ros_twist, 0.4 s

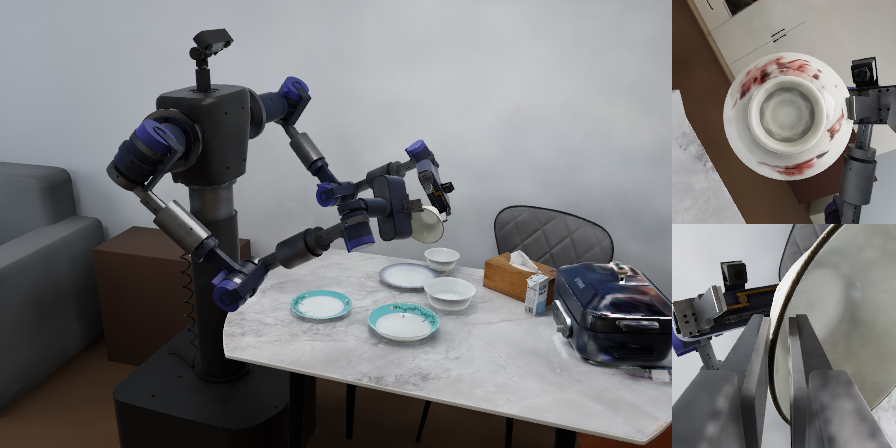R 642 -120 376, 30 92 -26, 28 -34 -90, 7. L 671 -15 356, 26 -96 -8, -43 -19 88, 90. Camera 983 -1675 907, -32 88 -34, 94 34 0

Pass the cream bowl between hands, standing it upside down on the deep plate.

right_twist: {linear: {x: 0.000, y: 0.000, z: 0.000}, angular: {x: 0.00, y: 0.00, z: 0.00}}
right_gripper: {position: 0.000}
left_twist: {linear: {x: -0.006, y: -0.024, z: -0.008}, angular: {x: -0.02, y: 0.00, z: -0.03}}
left_gripper: {position: 0.065}
